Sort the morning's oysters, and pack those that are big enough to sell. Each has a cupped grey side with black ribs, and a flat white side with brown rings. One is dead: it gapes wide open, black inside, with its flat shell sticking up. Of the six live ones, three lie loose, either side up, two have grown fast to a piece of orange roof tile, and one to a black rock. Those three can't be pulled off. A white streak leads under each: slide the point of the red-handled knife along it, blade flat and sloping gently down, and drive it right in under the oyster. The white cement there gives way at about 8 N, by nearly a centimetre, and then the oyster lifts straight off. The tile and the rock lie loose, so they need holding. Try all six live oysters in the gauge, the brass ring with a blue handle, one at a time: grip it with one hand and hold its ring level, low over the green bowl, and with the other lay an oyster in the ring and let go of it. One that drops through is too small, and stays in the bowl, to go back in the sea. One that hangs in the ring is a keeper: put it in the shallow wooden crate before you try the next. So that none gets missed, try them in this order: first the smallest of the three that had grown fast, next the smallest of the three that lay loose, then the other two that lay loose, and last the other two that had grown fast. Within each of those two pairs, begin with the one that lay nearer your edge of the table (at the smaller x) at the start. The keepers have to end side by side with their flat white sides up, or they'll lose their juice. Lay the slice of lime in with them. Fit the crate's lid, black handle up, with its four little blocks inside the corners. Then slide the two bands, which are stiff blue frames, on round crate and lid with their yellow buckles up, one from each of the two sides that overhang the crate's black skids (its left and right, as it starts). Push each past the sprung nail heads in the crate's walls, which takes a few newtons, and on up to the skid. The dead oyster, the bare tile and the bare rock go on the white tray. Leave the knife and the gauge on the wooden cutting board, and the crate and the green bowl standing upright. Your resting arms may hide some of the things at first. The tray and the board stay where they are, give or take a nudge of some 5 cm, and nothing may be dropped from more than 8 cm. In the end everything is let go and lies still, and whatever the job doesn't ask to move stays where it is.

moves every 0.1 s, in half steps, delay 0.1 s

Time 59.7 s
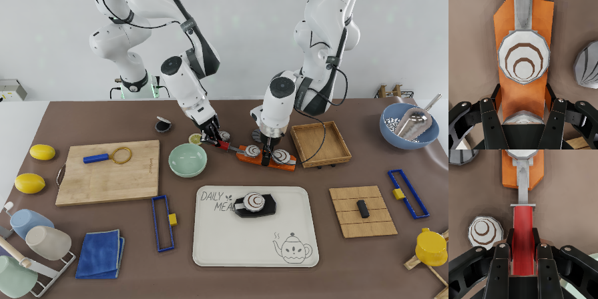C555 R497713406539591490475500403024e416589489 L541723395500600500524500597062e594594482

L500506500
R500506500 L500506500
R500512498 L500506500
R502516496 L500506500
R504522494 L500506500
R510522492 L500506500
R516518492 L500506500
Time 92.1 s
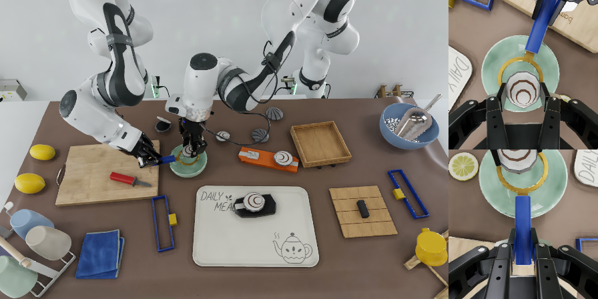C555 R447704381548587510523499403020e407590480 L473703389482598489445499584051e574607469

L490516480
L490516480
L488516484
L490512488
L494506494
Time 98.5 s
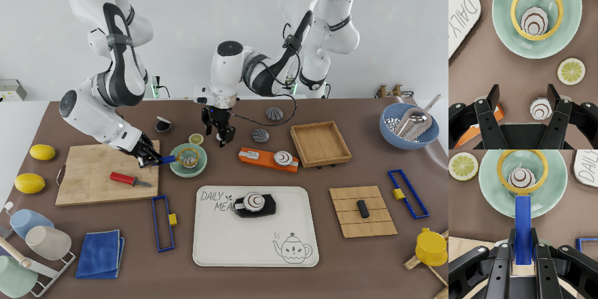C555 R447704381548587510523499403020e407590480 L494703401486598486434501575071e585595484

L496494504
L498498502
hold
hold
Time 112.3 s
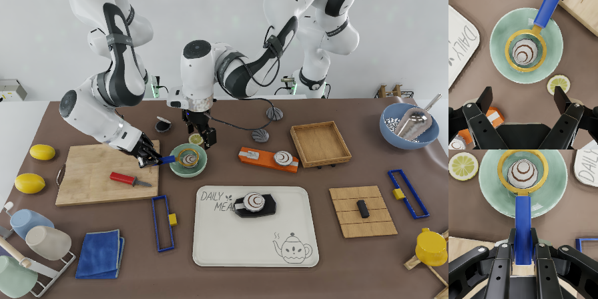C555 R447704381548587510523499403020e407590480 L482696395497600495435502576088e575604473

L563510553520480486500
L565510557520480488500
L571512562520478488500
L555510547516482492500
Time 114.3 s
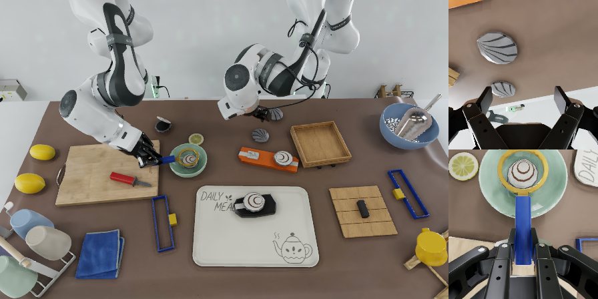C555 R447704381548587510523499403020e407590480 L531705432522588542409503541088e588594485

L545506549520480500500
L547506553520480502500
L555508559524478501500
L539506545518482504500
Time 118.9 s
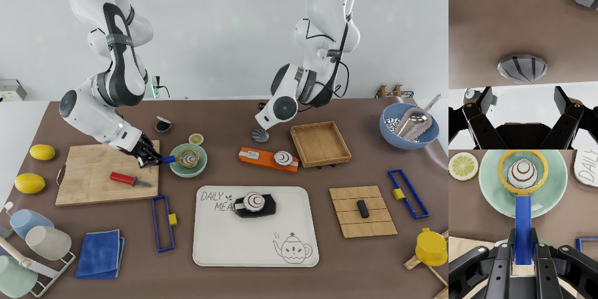C555 R447704381548587510523499403020e407590480 L556717455511571569401500515088e594592488

L500522496
L500522496
L500522496
L500520496
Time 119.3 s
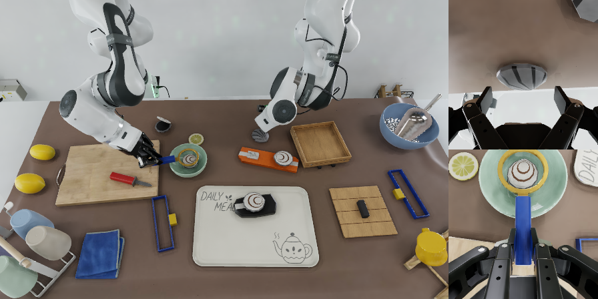C555 R447704381548587510523499403020e407590480 L555719455510571570401500515088e594592486

L500516498
L500512498
L500510496
L502508496
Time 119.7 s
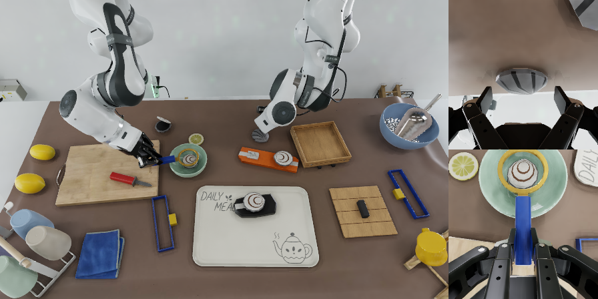C555 R447704381548587510523499403020e407590480 L555721455510571570401500515088e593593485

L502508496
L502506496
L502506496
L500502494
L500500494
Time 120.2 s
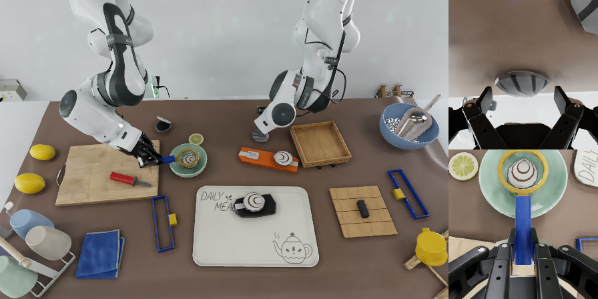C555 R447704381548587510523499403020e407590480 L555722455511570570401499516088e593593484

L500498494
L500496494
L502498494
L504498496
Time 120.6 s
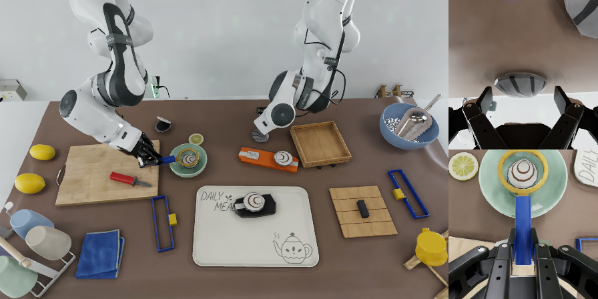C555 R447704381548587510523499403020e407590480 L555722455511571570401499516088e593593484

L504498498
L504498500
hold
hold
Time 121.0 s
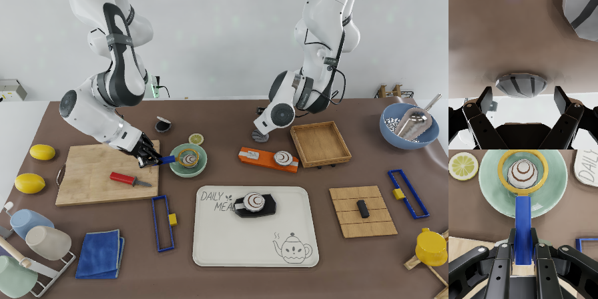C555 R447704381548587510523499403020e407590480 L555722454511571570401500517088e593593484

hold
hold
hold
hold
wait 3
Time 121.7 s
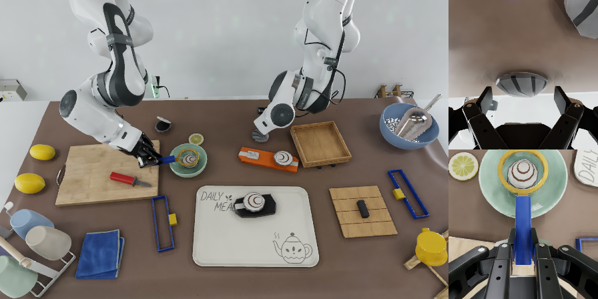C555 R447704381548587510523499403020e407590480 L555722454512571570401500517088e593593484

L500500500500500500460
L500500500500500500460
L500500500500500500460
L500500500500500500460
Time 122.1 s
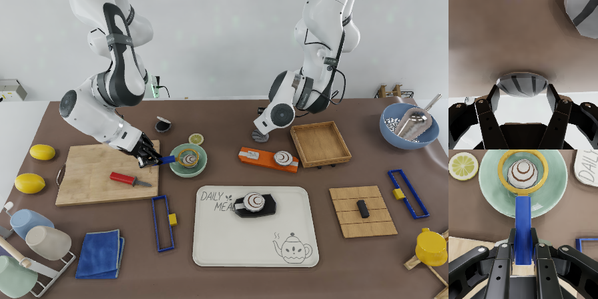C555 R447704381548587510523499403020e407590480 L555722454512570570401500517069e593593484

L500500500500500500460
L500500500500500500460
L500500500500500500460
hold
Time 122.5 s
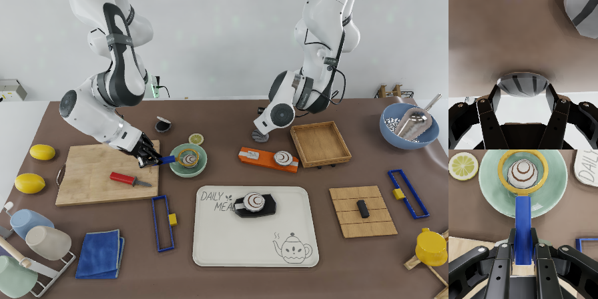C555 R447704381548587510523499403020e407590480 L555721454512570570401500517068e593593484

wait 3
L500482500500498500490
L500462500500496500490
L478444484500488500490
L459432469498480500490
L437434457496466502490
L421442452498452504490
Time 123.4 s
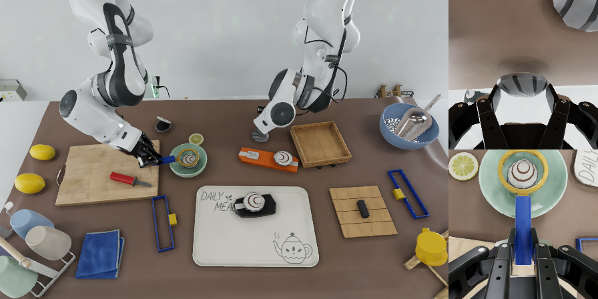C555 R447704381548587510523499403020e407590480 L553716451510570571401501513068e593593484

L415454450500448504490
L415462448502448504490
L421470452502454504490
L417478448504456504490
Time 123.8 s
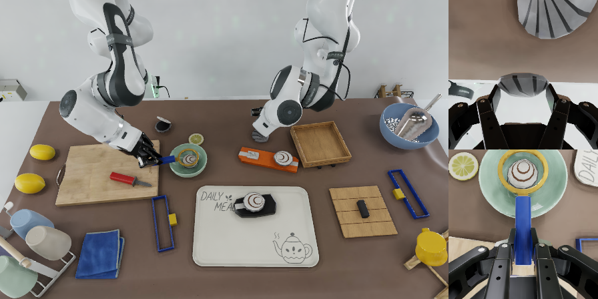C555 R447704381548587510523499403020e407590480 L543709444495572569400501491068e593593484

L413482444504458504490
L407484436502458504490
L425490446502466504490
L423490446502466504490
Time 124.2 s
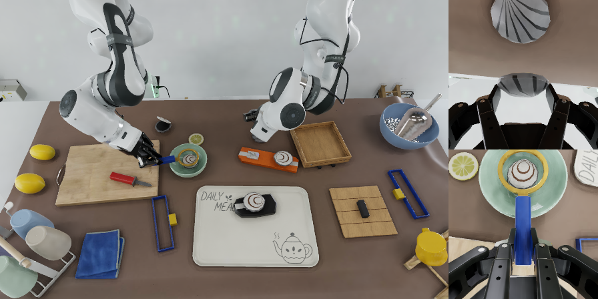C555 R447704381548587510523499403020e407590480 L531706436482571568404501472068e592595480

L417488444502464504490
L407484438500458506490
L423486450500466506490
L419484450500466504490
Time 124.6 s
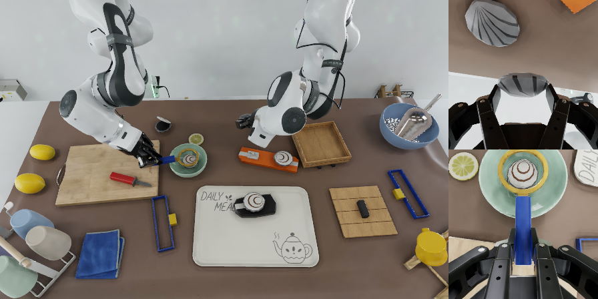C555 R447704381548587510523499403020e407590480 L522705428471571564409501458068e591597476

L413482446500464504490
L403480440500460504490
L419484450500468504490
L417484450500468504490
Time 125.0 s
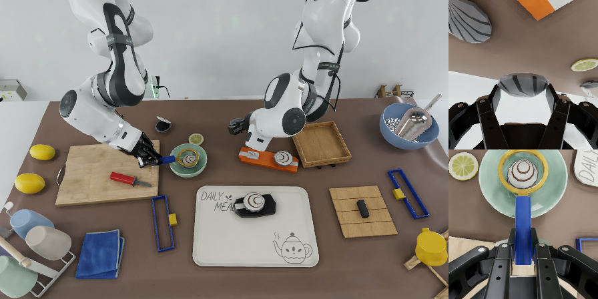C555 R447704381548587510523499403020e407590480 L514703422464572560415501447068e590598474

L413482444502464506490
L403480438500460506490
L419482448500466506490
L419482448502466504490
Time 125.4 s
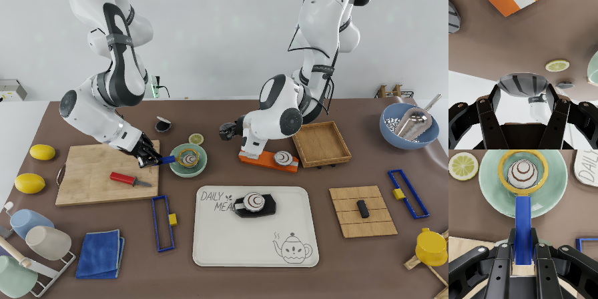C555 R447704381548587510523499403020e407590480 L503701414454572552425501434068e588600472

L415478444502464506490
L407476436502460506490
L421480448500468506490
L419480446502466506490
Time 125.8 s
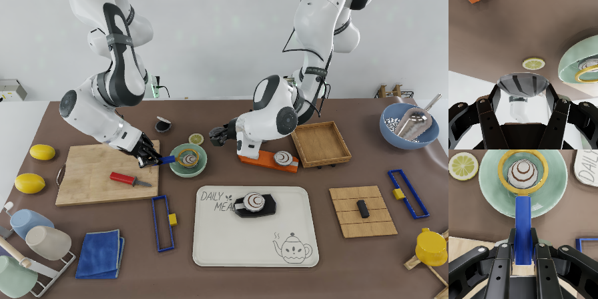C555 R447704381548587510523499403020e407590480 L493699407447572545435500424068e585602470

L415480442502460506490
L413478438502458506490
L409480436502452506490
L409482436502448506490
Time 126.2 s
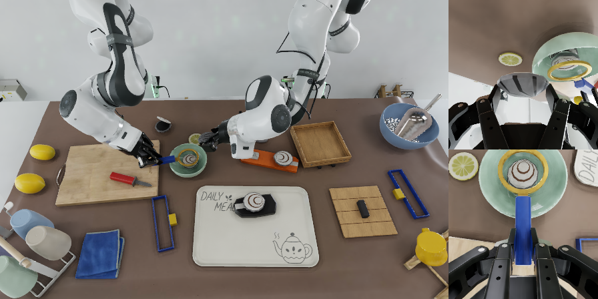C555 R447704381548587510523499403020e407590480 L485698400442572537447500415068e583603469

L429486450502458506490
L437492457502470506490
L445496457502478506490
L447496455502482506490
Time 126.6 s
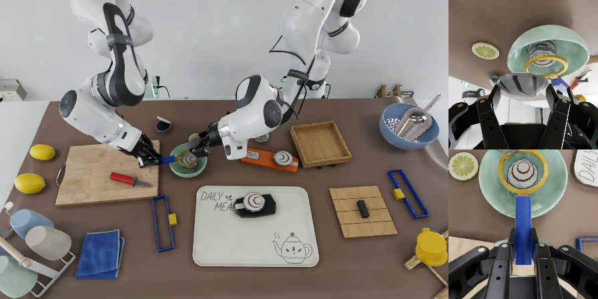C555 R447704381548587510523499403020e407590480 L476698394437573527461500408068e580605468

L455496461502484508490
L463504469502488506490
L471508475500490506490
L474508479500490506490
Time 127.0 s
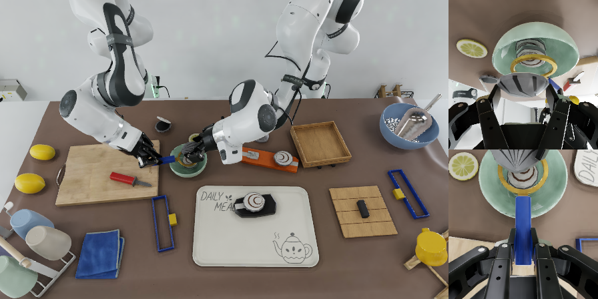C555 R447704381548587510523499403020e407590480 L472700391436572525464500407068e578608465

L476504481500490506490
L480502484500490506490
L482502486500490506490
L482500488500492508490
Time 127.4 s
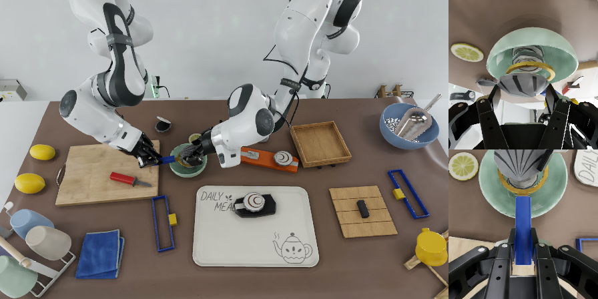C555 R447704381548587510523499403020e407590480 L471703390436573525465501406068e577610464

L482500488500492508490
L482498488500492508490
L482494488500492508490
L482490488498492508490
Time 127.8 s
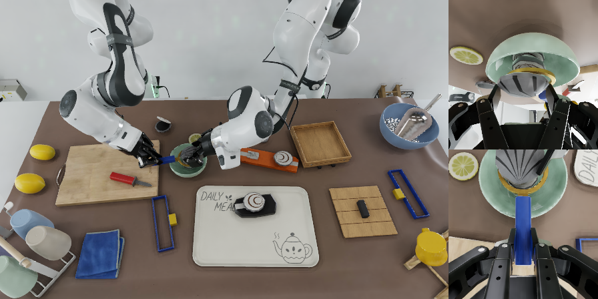C555 R447704381548587510523499403020e407590480 L471705390436573525465501406068e576610463

L484490488498492508490
L484490488498492508490
L484490488500492508490
L488492492500494506490
L494494494
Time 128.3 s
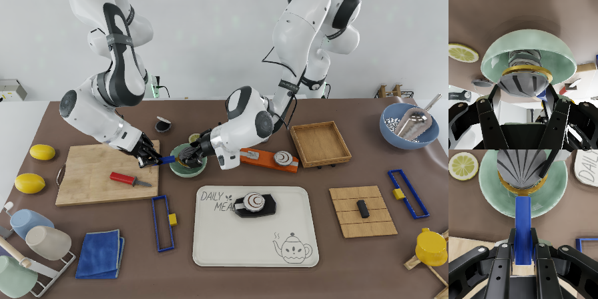C555 R447704381548587510523499403020e407590480 L469704389434571523468501405068e576611463

L498496496
L500496498
hold
hold
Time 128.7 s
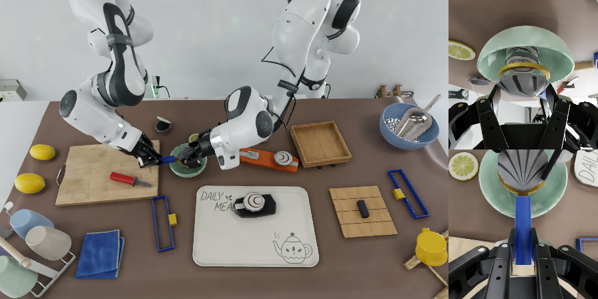C555 R447704381548587510523499403020e407590480 L469704388433571522469500405068e576611463

L502498500500500502520
L502498500500500502520
L502498500500500500520
L502500500500500500513
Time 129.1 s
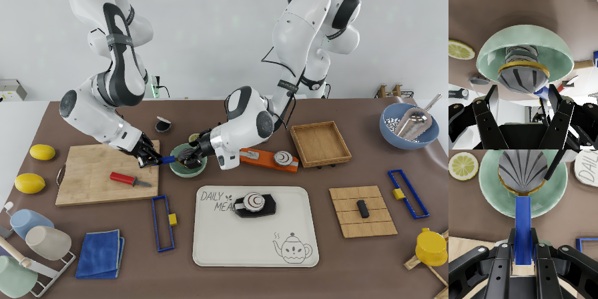C555 R447704381548587510523499403020e407590480 L468704388432570522469500405080e576611463

hold
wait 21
L502502502504500510500
L500502502508500522500
L500502502511500536500
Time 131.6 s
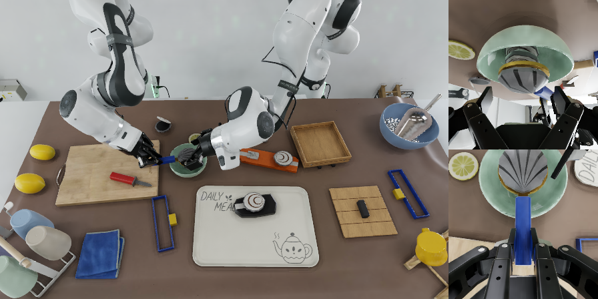C555 R447704381548587510523499403020e407590480 L468704388431569523468499405087e577611462

L500504502515500544500
L498502502517502546500
L496500502519502548500
L492494500519502546500
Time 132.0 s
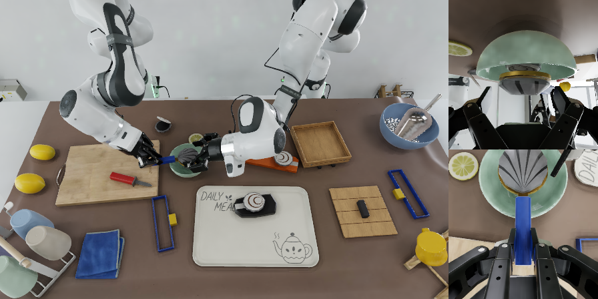C555 R447704381548587510523499403020e407590480 L469705388419552526469498405087e580613458

L490492500517502544500
L488490500513502536500
L488488498511500528500
L486486496508500520500
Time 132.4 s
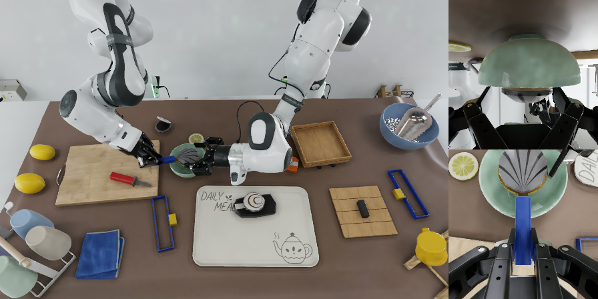C555 R447704381548587510523499403020e407590480 L470706389411535529468499405087e583617453

L486482494506500514500
L488480494504500510500
L488480492504500508500
L490482492504500508500
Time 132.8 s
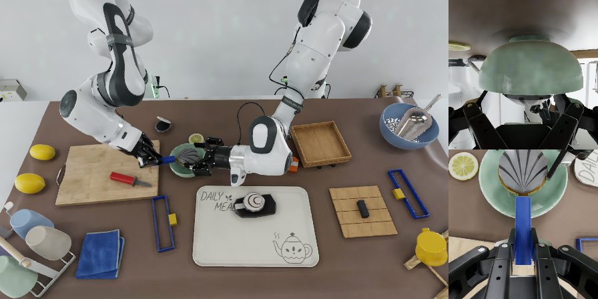C555 R447704381548587510523499403020e407590480 L469706390410531530469499405087e584618451

L492486492502500508500
L494494492
L496500494
L498504496
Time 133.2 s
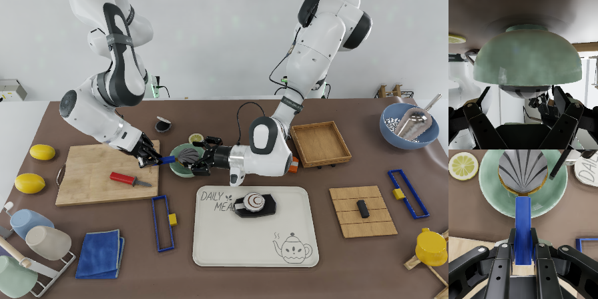C555 R447704381548587510523499403020e407590480 L468704389409527530469499405087e584619451

hold
hold
hold
hold
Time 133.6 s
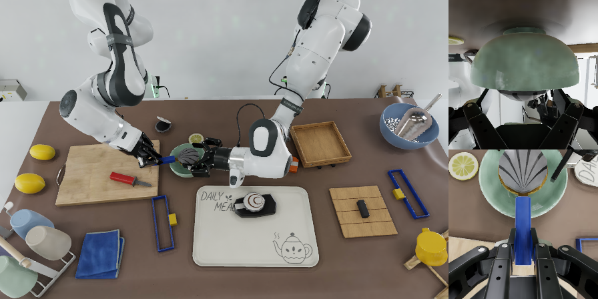C555 R447704381548587510523499403020e407590480 L468704388408527530469499405087e584620450

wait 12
L502498502500500498460
L502498502500500498460
L502500502500500498460
L502500504500500498460
